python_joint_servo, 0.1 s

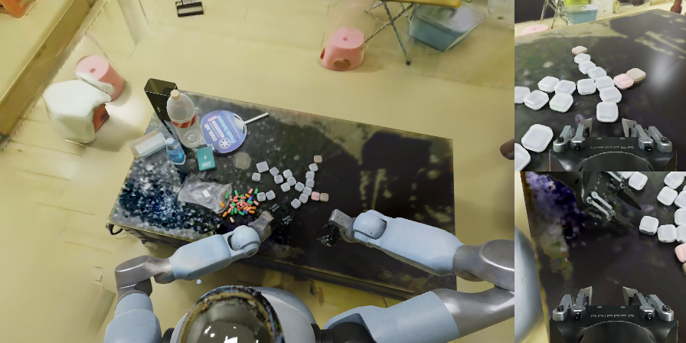R joints -118 -21 45 116 63 -22 -10, 334 -271 81, 17 30 -94, 87 -50 0, 44. L joints 28 -69 48 -89 -48 20 -22, 457 -172 25, 56 -60 -57, -74 -68 0, 44. Camera 71 -37 1253, 41 -1 -91, -3 -100 -1
right.servo_j([-2.068, -0.372, 0.786, 2.022, 1.095, -0.377, -0.178])
right.gripper.move(0.044)
left.servo_j([0.489, -1.210, 0.839, -1.547, -0.835, 0.346, -0.392])
left.gripper.move(0.044)

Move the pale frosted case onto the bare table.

left.servo_j([0.483, -1.231, 0.844, -1.509, -0.830, 0.334, -0.378])
